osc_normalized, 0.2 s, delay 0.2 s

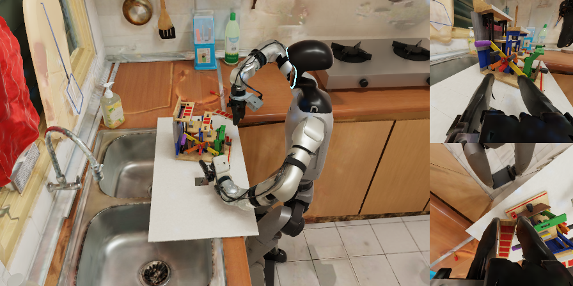R 236 -71 119, -3 6 -100, 47 88 4, 27. L 313 119 66, 55 -84 -1, -84 -55 3, 39. Camera 143 1033 919, 12 -76 -64, -99 -16 0

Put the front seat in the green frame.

[-0.031, 0.040, 0.010, -0.032, 0.000, 0.100, 1.00, 0.000, 0.000, 0.000, 0.000, 0.000, 0.000, -0.09]
